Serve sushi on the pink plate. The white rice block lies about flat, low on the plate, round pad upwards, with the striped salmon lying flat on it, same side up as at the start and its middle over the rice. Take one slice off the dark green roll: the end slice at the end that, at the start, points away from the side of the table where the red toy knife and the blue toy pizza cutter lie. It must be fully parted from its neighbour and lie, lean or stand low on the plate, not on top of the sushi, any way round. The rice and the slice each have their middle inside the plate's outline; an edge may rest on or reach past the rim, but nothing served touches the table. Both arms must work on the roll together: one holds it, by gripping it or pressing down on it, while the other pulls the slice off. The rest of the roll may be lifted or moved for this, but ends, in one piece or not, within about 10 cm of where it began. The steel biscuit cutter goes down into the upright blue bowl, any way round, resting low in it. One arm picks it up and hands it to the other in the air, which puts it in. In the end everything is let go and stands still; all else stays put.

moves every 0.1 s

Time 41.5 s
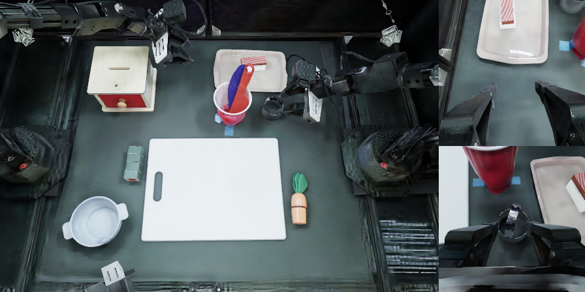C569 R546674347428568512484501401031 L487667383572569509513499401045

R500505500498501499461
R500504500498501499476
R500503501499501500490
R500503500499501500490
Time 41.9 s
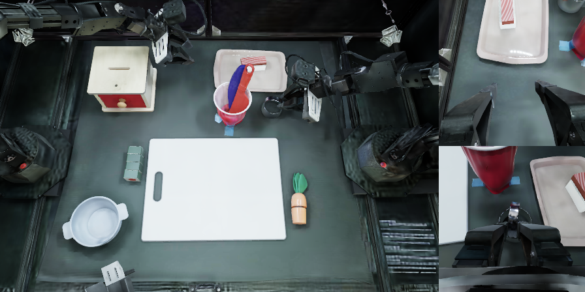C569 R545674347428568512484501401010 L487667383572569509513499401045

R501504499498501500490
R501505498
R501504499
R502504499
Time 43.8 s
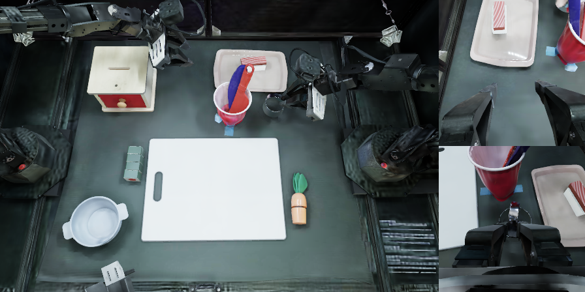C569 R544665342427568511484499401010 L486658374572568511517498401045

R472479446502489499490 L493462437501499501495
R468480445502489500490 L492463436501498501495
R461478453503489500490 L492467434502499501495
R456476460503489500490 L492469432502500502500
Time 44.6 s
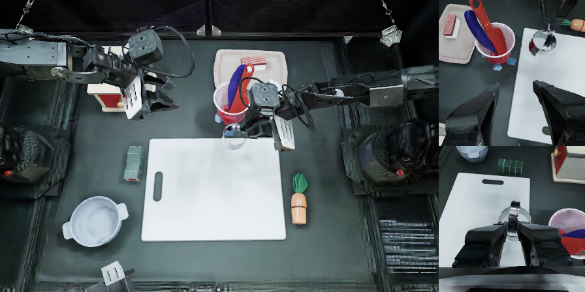C569 R514647313427567493511502401010 L482633325571569515525495403040

R443473482501491500490 L492486431504501502500
R443473483501491500490 L493488434504501502500
R455479487501493501490 L496491451504501501500
R466484490500495501490 L498495466504501501500
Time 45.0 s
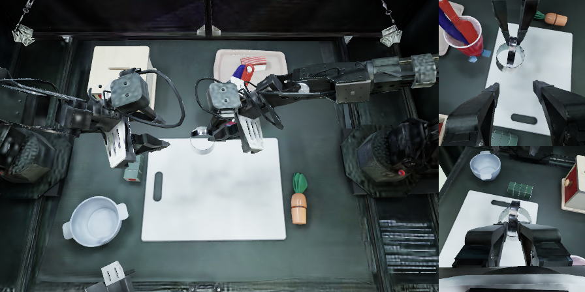C569 R496638307427567486522503402010 L479629304570570516526497403040

R481491496 L501498485503500501500
R491496498 L503502494
R496499500 L504503498
R497500501 L504504499
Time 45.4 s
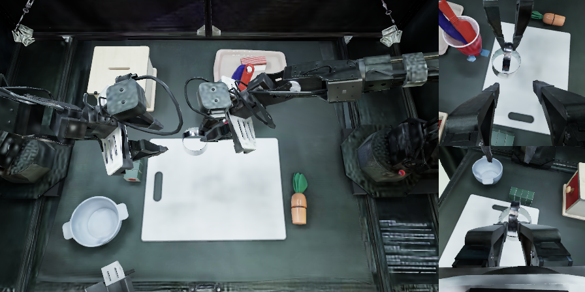C569 R493637306428567485524503403010 L478628302569570517526498404040

R497499501 L504503498
R498500501 L504504498
R497500500 L503504499
R498500500 L504503499
R497500501 L504504498
R498500500 L504503498
R497498500 L504504498
R498500500 L504503498
R498499501 L504503498
R498499500 L504504498
R498499500 L504505498
R497500500 L504505498
R498499500 L504504498
R498499500 L508511503
R498500500 L513518509503502501500
R497500501 L516523512503503502500
R497500501 L515527514503503503500
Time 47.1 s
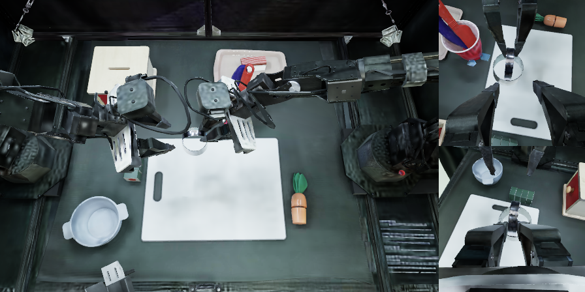C569 R493637306428567485524503403010 L482630304570569516524499403040

L514526511502503502500
R498499500 L513525508502502502500
R498499500 L514524506
R498499501 L514523504
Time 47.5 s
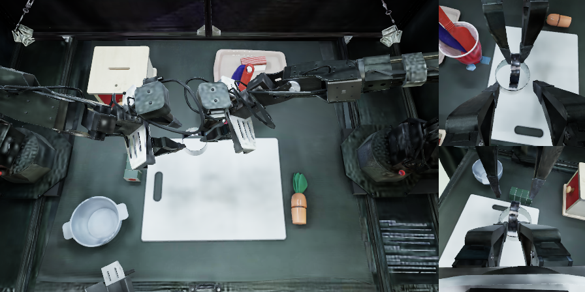C569 R493637306428567485524503403010 L487636307570569516522499403040

L513520504
R498499500 L512517503
R498499501 L509512503
R498500500 L506507502
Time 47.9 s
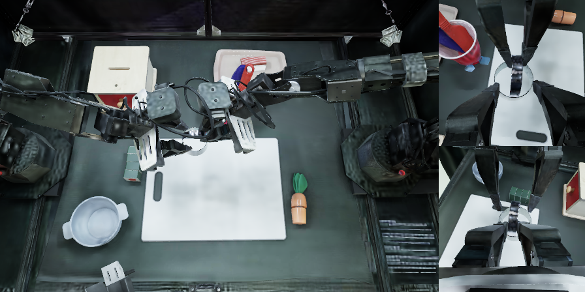C569 R493637306428567485523503403010 L489640307569570516522500402040

R498500500 L505505502500500500461
R498499501 L505504502501500500461
R498499501 L504504502500500500475
R498499502 L504504501501500500492
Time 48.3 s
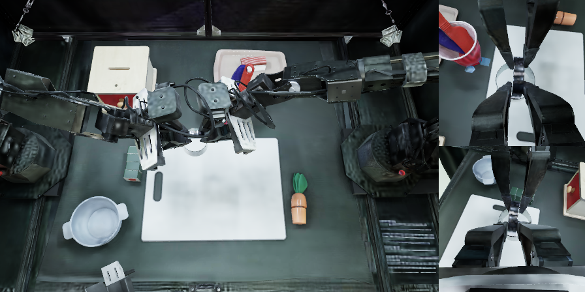C569 R493637306428567484524503403010 L489640308570570516522500402009

R498500501 L504505501500500501492
R497500501 L503504500500500500492
R497498502 L503505501
R497498502 L503505501
R497499502 L504505501
R498500502 L503505501
R498500502 L503505501
R498498501 L504504501
R497499502 L503504501
R497499501 L504505501
R498498501 L504505501
R498500502 L503504501
R498499502 L503504501
R498500502 L503506501
R497499501 L503505501
R497499502 L504504501
R498500502 L503505501
R497499502 L504505501
R498499501 L503505501
R498499502 L504504501
R497498502 L504504501
R498499501 L503504501
R498500502 L504505501
R497499502 L504505501
R497499501 L503505501
R498499502 L504504500
R498499502 L504505501
R497499501 L503506501
R497499501 L503505501
R498500502 L504505501
R498498502 L503504501
R498499501 L503505501
R498499501500501501526 L503505501
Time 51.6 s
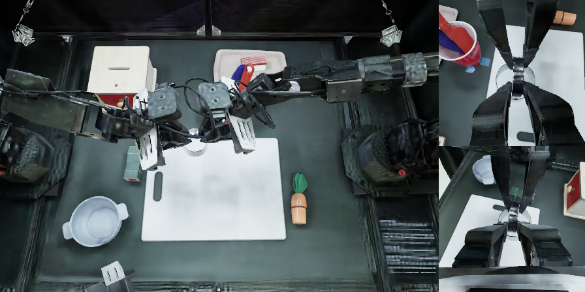C569 R493637306428567484523503403013 L489640307570570516521500402009

R497499502500501501526 L503505501
R498499501500500500519 L503505501
L503505501
L503505501
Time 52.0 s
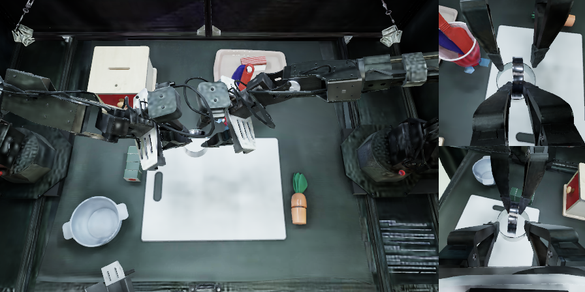C569 R493636306428567484524503403034 L490640307570570515522500402008

R498501501 L503505501
R498501501 L503505501
R499501502 L502505502
L502505501
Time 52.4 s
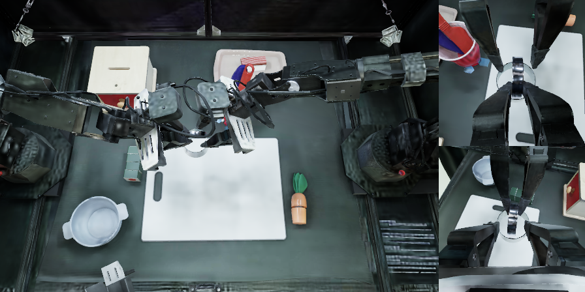C569 R493637306428568484524503403034 L490640307570570515522500402008

R508493504499501501500 L502504502
R516486508499502500500 L502503501
R523480510 L488505496501502501493
R527481511 L475504492501503501493
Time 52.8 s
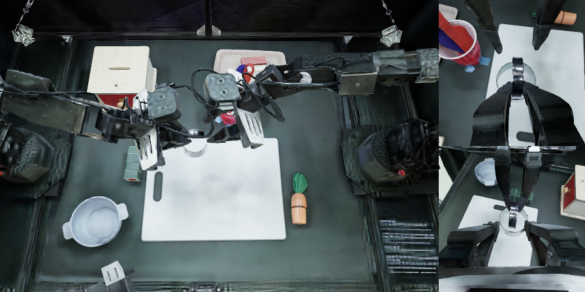C569 R497631307427567484524503403034 L488640307570570515522500402008

R523485508 L460509481501514501493
R519489507 L453514472501524500493
R512497505 L453518472500526500493
R506501505 L455519474499524500493
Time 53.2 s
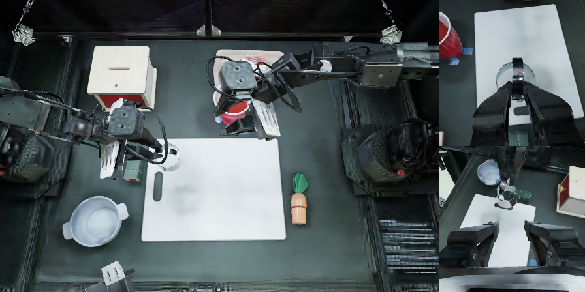C569 R502627309427567484524503403034 L473644299572570497494503400008

R504504503 L456520475499524501493
R503504503 L455521474498524502493
R503504503 L453522473498525503493
R503504503 L450523471498527504493
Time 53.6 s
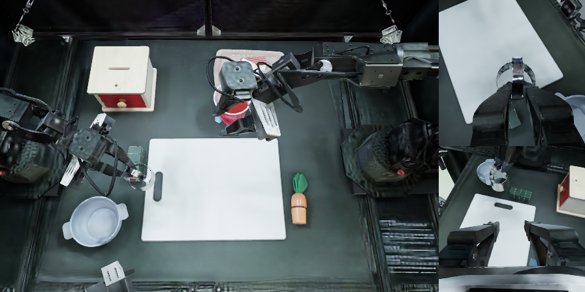C569 R502627309428567484523503403034 L458649289567570475460505408008

R503504503 L445525467497529504493
R502501503 L443526466497531505493
R501501502 L445524466497530505493
L448523468498528505493
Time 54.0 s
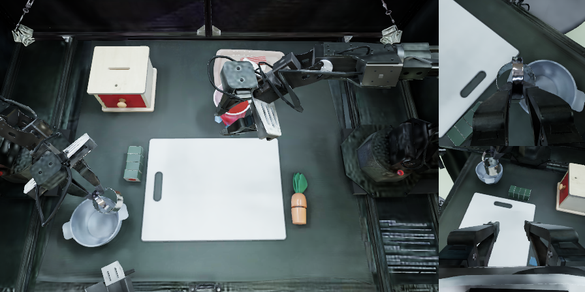C569 R503627309428567485523502403034 L440655277551571451428504430008

L460519475498521504493
L469516481499516504493
L482511489499508504493
L490508494499504504493
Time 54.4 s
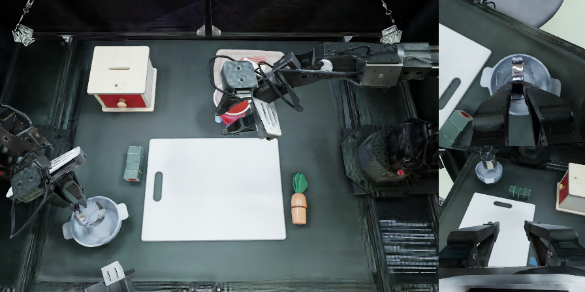C569 R503627309428567485522502403034 L432657271542570443418503443008

L494508497500502504493
L495508498500501504493
L496508499500501503493
L496508498500501503493
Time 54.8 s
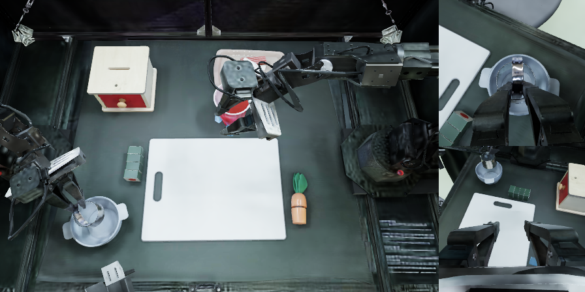C569 R503627309428567485522502403034 L432657271542570442417503444008

L495508498500501504493
L496508499500500504493
L496508499500500504493
L496507498500500504493
L496507498500500504493
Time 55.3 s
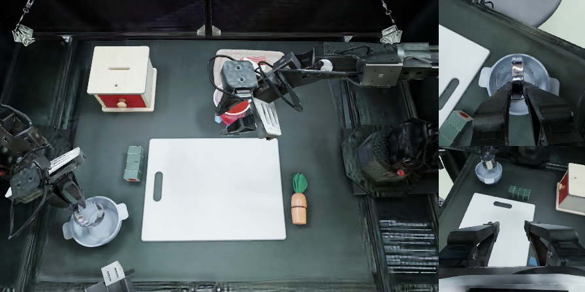C569 R503627309428567485522502403034 L432658271541571443418502443008

L496508498500501503493
L496506498499501503493
L497506498
L496508499500501504493
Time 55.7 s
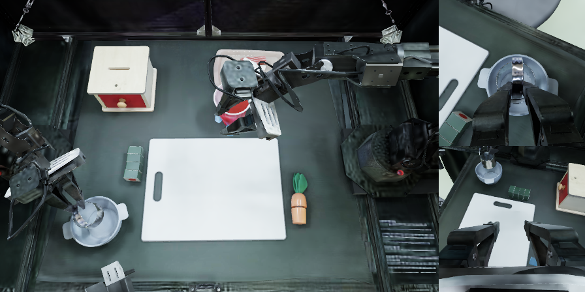C569 R503627309428567485522502403034 L431657271541570442417502444008

L497508499500500503493
L497507499500500503493
L498506500
L497507500500500503493
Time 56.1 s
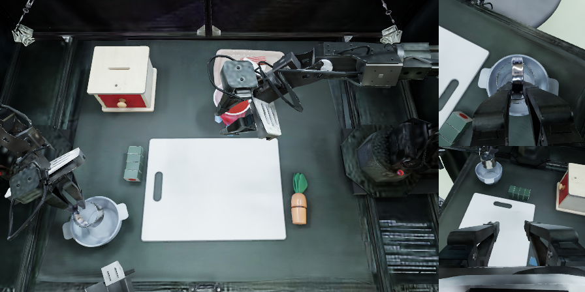C569 R503627309428567485522502403034 L432657271541570442417502444008

L496508499500500504493
L496508499500500504493
L497507499500501503493
L496508499500500503493
L495521497499500505493
L494534496498500506493
L493544496499500506493
